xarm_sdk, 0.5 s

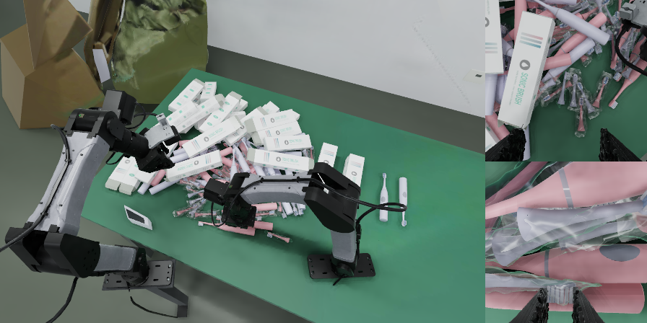R 142 0 36, -1 0 -100, -20 -98 0, 18. L 253 197 274, 22 -48 -85, -91 -42 1, 50. Camera -173 4 884, 56 -2 -83, -4 -100 0
right.set_servo_cartesian([142.0, 0.3, 36.4, -179.8, 0.4, -11.8])
right.set_gripper_position(163)
left.set_servo_cartesian([253.2, 196.5, 273.6, 179.6, -31.9, -65.0])
left.set_gripper_position(448)

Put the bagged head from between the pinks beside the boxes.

right.set_servo_cartesian([141.8, -8.5, 75.9, -180.2, 0.2, -11.8])
right.set_gripper_position(122)
left.set_servo_cartesian([253.3, 196.7, 273.7, 179.7, -31.9, -65.1])
left.set_gripper_position(454)
